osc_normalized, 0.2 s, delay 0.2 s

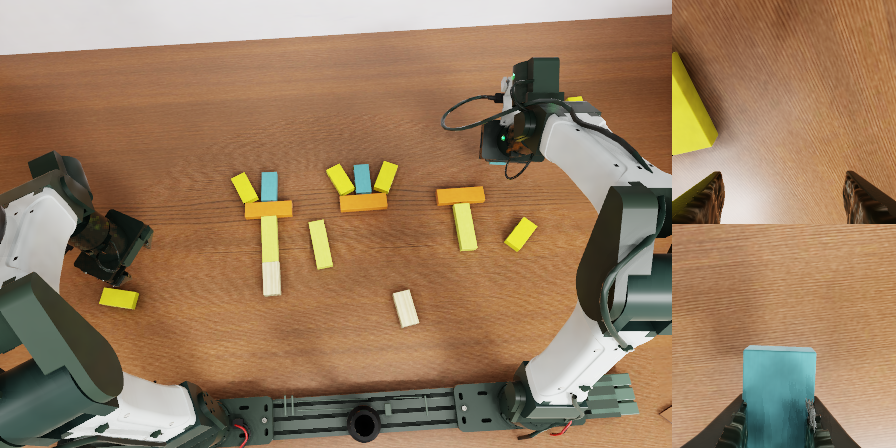R 443 -285 60, 37 -9 -92, -15 -99 3, 28. L 267 373 60, -3 -2 -100, 89 -45 -2, 58. Camera 54 31 787, 33 -1 -94, -6 -100 -1

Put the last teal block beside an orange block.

[-0.026, 0.071, -0.131, 0.003, 0.032, 0.042, 1.00, -0.050, 0.045, -0.109, -0.019, 0.023, 0.051, -0.24]
